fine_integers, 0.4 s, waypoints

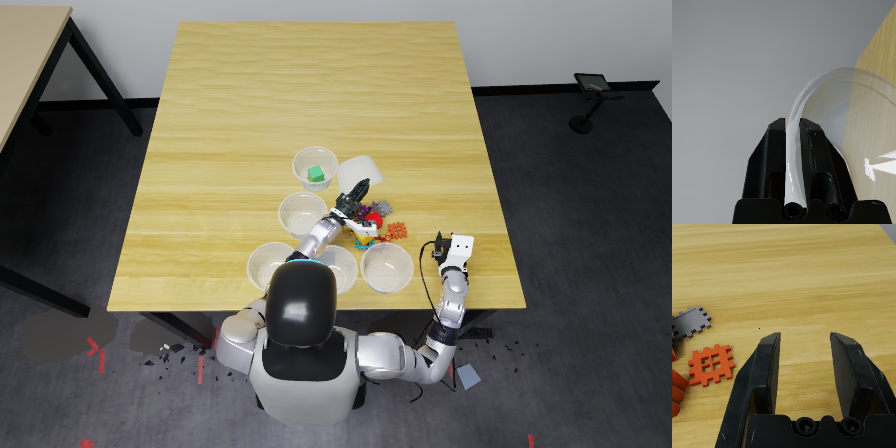R 330 -334 132, 96 -6 -27, -6 -100 -1, 30. L 442 -118 197, 79 -58 20, 12 -18 -98, 9. Camera -119 -49 1028, 46 1 -89, 4 -100 1
33038,-33400,13183,24848,-851,18746,2951,44246,-11788,19668,-7961,14507,-18476,862

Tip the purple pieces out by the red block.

33044,-33407,13194,24842,-865,18765,3046,46596,-10407,23328,-11547,15061,-18951,356
